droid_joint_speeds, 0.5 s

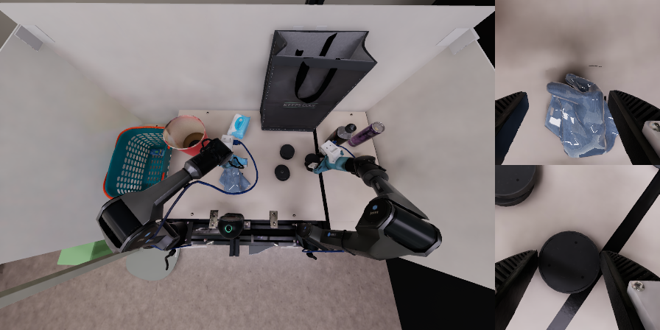R joints -32 101 -51 43 42 -98, 340 -361 15, 39 30 -87, 58 -81 -2, 74. L joints -41 103 -77 7 63 -39, 296 61 72, 15 -1 -99, -9 -100 -1, 93. Camera 110 -25 690, 28 0 -96, 1 -100 0

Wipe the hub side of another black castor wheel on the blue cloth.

[0.00, -0.10, -0.07, -0.11, 0.12, 0.16, 0.41, 0.00, 0.07, 0.13, 0.02, -0.20, -0.03, 0.01]
